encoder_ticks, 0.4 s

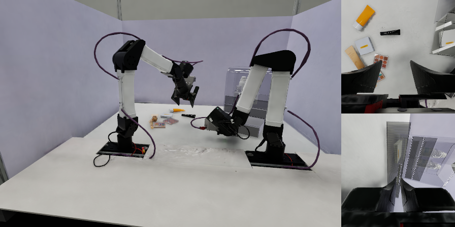R joints 70 91 15 22 70 -37, 221 -192 50, 95 -14 -27, 27 -3 96, 9. L joints -40 92 66 -21 -13 -11, 341 65 125, 66 -25 -71, -38 -92 -3, 85. Camera -674 9 403, 94 13 -32, 14 -99 0
2850,3085,2216,2297,2844,1623,9,1594,3092,2804,1807,1904,1919,85

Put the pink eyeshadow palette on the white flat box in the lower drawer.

2849,3091,2219,2289,2854,1624,0,1713,3009,2729,1798,2049,2051,86
